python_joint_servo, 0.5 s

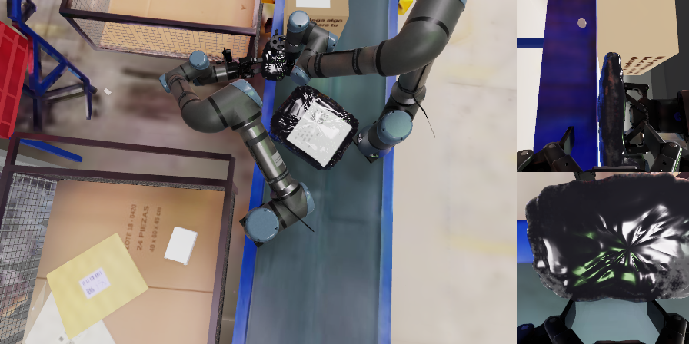R joints -65 -108 -120 -42 90 -21, 501 -222 407, -1 0 -100, 71 -70 0, 88. L joints -94 -155 -62 -143 20 90, 578 -123 413, -41 -91 0, 0 0 100, 87. Camera 14 310 1662, 14 -10 -99, -59 -81 0
right.servo_j([-1.140, -1.886, -2.098, -0.739, 1.569, -0.364])
right.gripper.move(0.088)
left.servo_j([-1.646, -2.699, -1.081, -2.502, 0.348, 1.567])
left.gripper.move(0.087)

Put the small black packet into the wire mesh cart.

right.servo_j([-1.135, -1.902, -2.073, -0.748, 1.569, -0.384])
left.gripper.move(0.088)
